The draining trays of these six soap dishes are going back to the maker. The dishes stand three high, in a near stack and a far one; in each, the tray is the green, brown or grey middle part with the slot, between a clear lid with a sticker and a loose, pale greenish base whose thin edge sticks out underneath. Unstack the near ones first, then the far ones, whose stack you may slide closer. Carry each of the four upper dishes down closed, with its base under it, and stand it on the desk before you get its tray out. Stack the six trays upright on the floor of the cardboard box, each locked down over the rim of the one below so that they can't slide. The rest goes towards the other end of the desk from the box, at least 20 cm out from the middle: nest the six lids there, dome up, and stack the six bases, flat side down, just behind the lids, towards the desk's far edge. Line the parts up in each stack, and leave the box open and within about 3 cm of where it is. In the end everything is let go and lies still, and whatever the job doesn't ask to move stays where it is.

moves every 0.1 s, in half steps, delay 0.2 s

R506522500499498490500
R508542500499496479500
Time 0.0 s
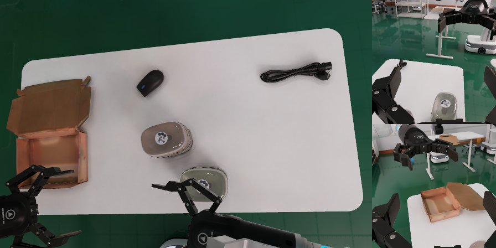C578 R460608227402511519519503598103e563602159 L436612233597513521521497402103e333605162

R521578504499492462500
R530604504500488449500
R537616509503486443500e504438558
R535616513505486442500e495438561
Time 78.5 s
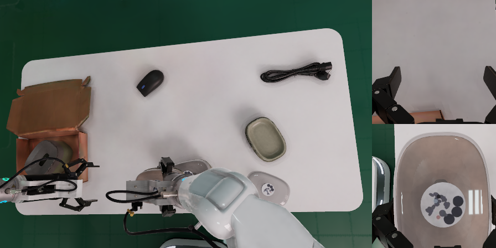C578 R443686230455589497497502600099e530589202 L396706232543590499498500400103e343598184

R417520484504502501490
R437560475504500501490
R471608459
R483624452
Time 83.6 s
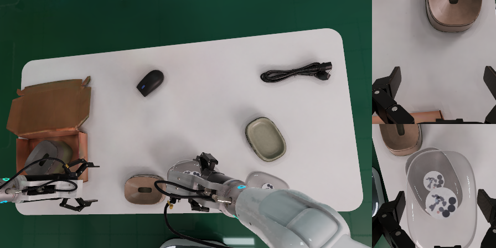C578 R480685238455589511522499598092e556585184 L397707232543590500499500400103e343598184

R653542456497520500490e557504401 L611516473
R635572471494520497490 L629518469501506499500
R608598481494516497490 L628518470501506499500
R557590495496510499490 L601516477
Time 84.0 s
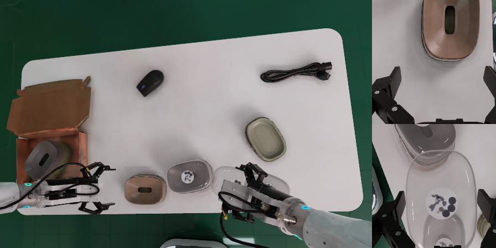C578 R507693233456588517532498595092e565586170 L416709228543590500500500400103e345601185

R523572503496506501490 L575512485
R497538503 L537508492
R494516497 L518502493
R494502497 L503502497
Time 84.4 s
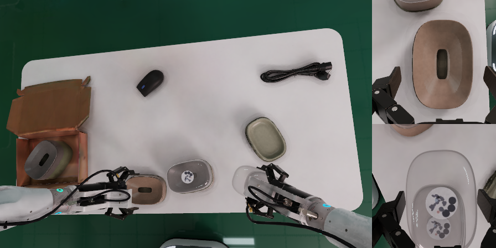C578 R515707234457589517536499593092e564591168 L430711226543590500498500400103e351605188

hold
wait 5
R516504490 L504518496
R533506485 L510536493
R550510476 L509538492
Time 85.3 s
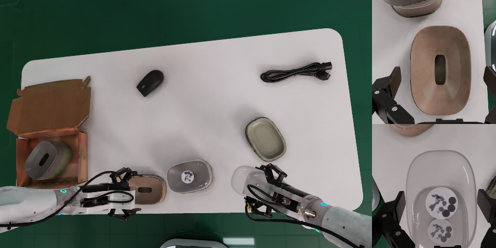C578 R515707233457588517536500593092e564592168 L431712226543590500498501400103e352606188

R554512475 L506530497
R540520481 L501522501
R523526489 L500518500
R504526496 L501516499
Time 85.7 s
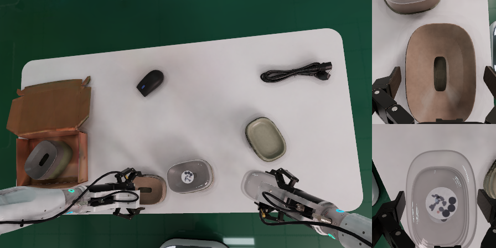C578 R524709230457589517536499593092e565593167 L432719225543590499498500400103e354609187

R496522499 L503514500
R496512501500500500514 L503510500
R497504503500500500512 L501506501
R500502503500500500510 L501502501500500500480
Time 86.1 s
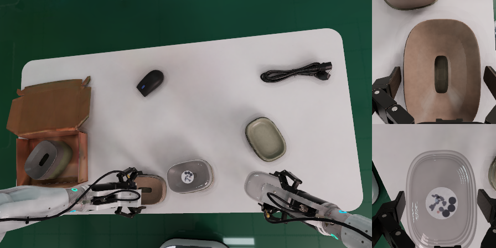C578 R525713229457589517536500593093e564595167 L432722225543590499498500400103e355610187

L503498500500500500480
L503498500500500500485
L501498501500500500487
L500498500500500500487
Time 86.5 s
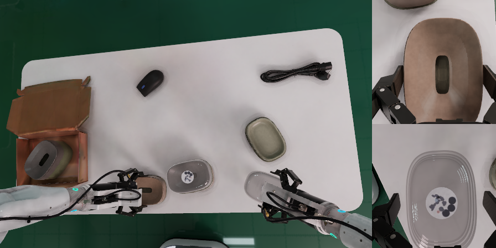C578 R525714229457589517536500593103e563595167 L432722225543590499498500400096e355610187

L500498500500500500487
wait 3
R503486503 L499486504
R506470506 L497472508
R501446507 L490458513501496499490
R494428506 L483452514501494499490
R452430502501494499500 L440452522501484501490
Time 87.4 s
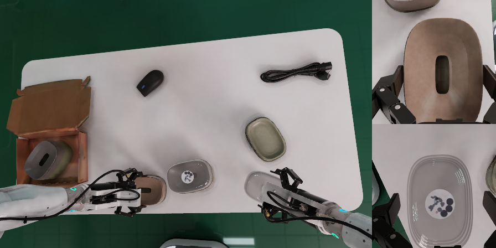C578 R524708230457589516536501593103e564592167 L432717226543590500499500400096e353608187

R415442496503490497500 L408452532501472501490
R381462496504484499500 L375458539501464501490
R373482499504484499500 L362464540500460500490
R363492520503484500500 L358466541499458501490
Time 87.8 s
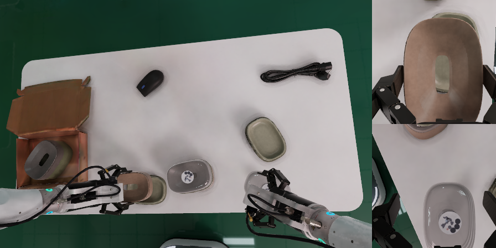C578 R509697228457589514532501595103e565588169 L417708231543590507515500401096e343602182

R355490538501482501500 L360466540500458503490
R351488540503482503500 L362462540501460501490
R347490530503482503500 L361462541501460501490
R350492513501482501500 L361464541499458501490
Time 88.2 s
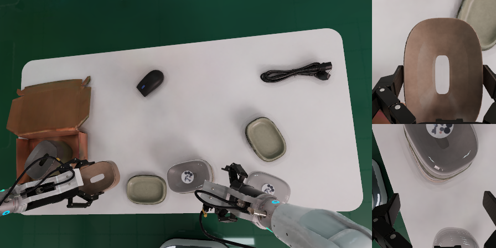C578 R483697233456589510523500597103e557590180 L391700239539590518542500409096e333594172

R349490503501482501500 L364462541500458500490
R350490490501482501500e409524561 L365460540501460501490
R349492478501482501500e403524553 L364462536501460501490
R349506455500482503500 L381486530500464500490
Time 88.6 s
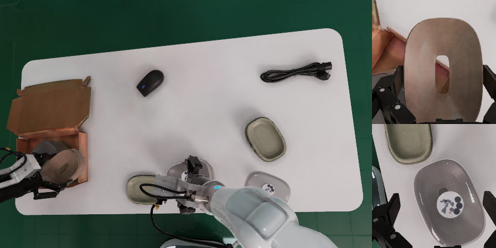C578 R456695235455589506513500599103e541594194 L364693247532590528566500424096e327589166

R355520441500482503500 L395510525500466500490
R387554442501486501500 L439534515500480500490
R417584447499490501500 L474546511501490499490
R459584470 L499534507
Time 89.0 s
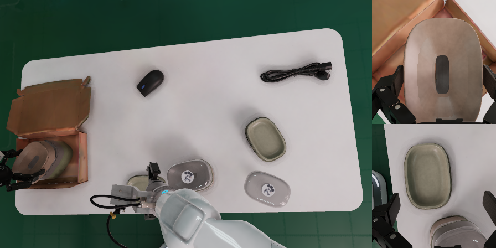C578 R430700227454589503503498600103e525600200 L343694252524590535580501440096e326587165

R480566494 L501514504
R491534503 L503500506
R494512494 L504498504
R496502496 L503500503
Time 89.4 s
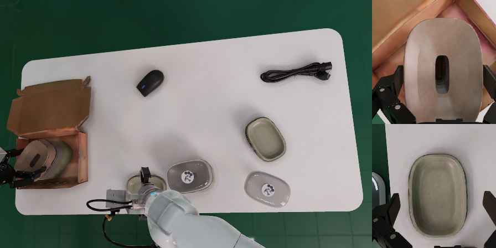C578 R426713225455589501501500600103e518607199 L343698252525590535581501442096e327589166

hold
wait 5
R499514496500498500500 L500502500
R500528492500496500500 L500506500
R500532492 L500506500
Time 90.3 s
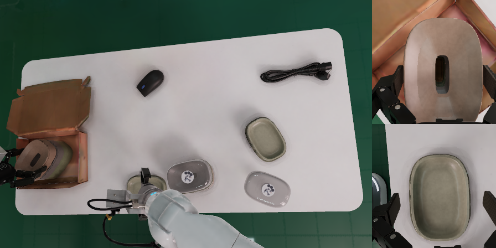C578 R425714225454589501501500600103e517608198 L343698253525590535581501442096e327589166

R499528496 L500506500
R499522499 L500506500
R499520499 L500506500
R500518500 L500504500
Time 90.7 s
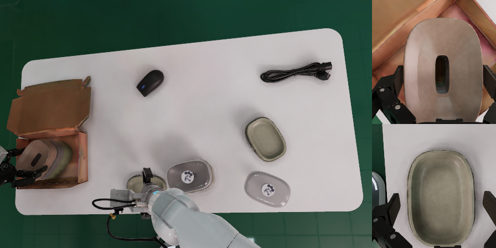C578 R425719224454589500500500600103e515610197 L343699253525590535581501442096e328590166

R500514500 L500504500
R499506499500500500472
R497500500500500500472
R499500501500500500479
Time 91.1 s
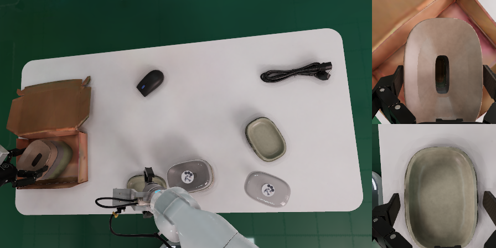C578 R426722224454589500500500600096e514611196 L343700253525590535581500442096e328590166

R500500500500500500489
R501500501501500499489
R501500501501500499489e503492506
hold
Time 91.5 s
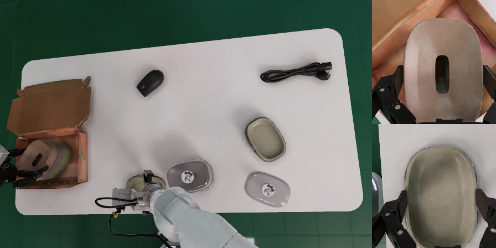C578 R425722224454589500500500600087e514611196 L343700253525590535581501442096e328590166

hold
hold
hold
hold
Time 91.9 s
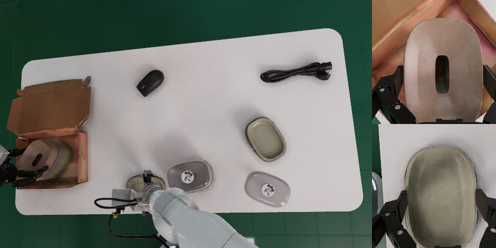C578 R425722224454589500500500600087e514611197 L343700253525590535581501442096e328590166

hold
R503480509
R503458517
R498416516 L500502500
R496388510
